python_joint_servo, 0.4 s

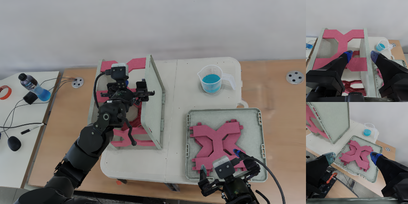R joints -43 31 13 115 16 23 -3, 228 -177 192, 81 40 -43, 49 -87 11, 93. L joints -39 -18 37 100 -16 41 67, 428 85 298, 84 0 -54, 2 -100 3, 51. Camera -3 -203 993, 44 27 -86, 14 -96 -23
right.servo_j([-0.759, 0.540, 0.234, 1.999, 0.285, 0.401, -0.045])
right.gripper.move(0.093)
left.servo_j([-0.673, -0.307, 0.644, 1.739, -0.285, 0.711, 1.164])
left.gripper.move(0.051)

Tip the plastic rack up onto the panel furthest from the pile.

left.servo_j([-0.736, -0.167, 0.634, 1.586, -0.174, 0.692, 1.207])
left.gripper.move(0.050)
